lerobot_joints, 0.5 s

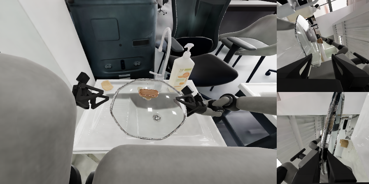R joints -51 64 -81 -94 103 39 -89, 346 -96 163, -3 91 42, 1 42 -91, 11. L joints -53 93 -75 -108 96 31 -83, 331 197 200, 8 -99 9, -33 6 94, 58. Torso joints 560. Base. Camera 65 58 500, 69 2 -72, 2 -100 0
{"right_j1.pos": -50.7, "right_j2.pos": 63.9, "right_j3.pos": -81.3, "right_j4.pos": -93.9, "right_j5.pos": 103.4, "right_j6.pos": 39.1, "right_j7.pos": -89.4, "right_grip.pos": 13, "left_j1.pos": -52.7, "left_j2.pos": 92.9, "left_j3.pos": -74.6, "left_j4.pos": -108.5, "left_j5.pos": 95.8, "left_j6.pos": 30.8, "left_j7.pos": -83.4, "left_grip.pos": 65, "t1.pos": 560.0, "forward.pos": 0.0, "left.pos": 0.0, "turn_left.pos": 0.0}

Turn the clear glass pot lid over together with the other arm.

{"right_j1.pos": -50.7, "right_j2.pos": 63.9, "right_j3.pos": -81.3, "right_j4.pos": -93.9, "right_j5.pos": 103.5, "right_j6.pos": 39.1, "right_j7.pos": -89.4, "right_grip.pos": 0, "left_j1.pos": -62.8, "left_j2.pos": 99.7, "left_j3.pos": -73.6, "left_j4.pos": -118.2, "left_j5.pos": 88.7, "left_j6.pos": 29.0, "left_j7.pos": -76.9, "left_grip.pos": 66, "t1.pos": 560.0, "forward.pos": -0.3, "left.pos": 0.2, "turn_left.pos": 0.0}
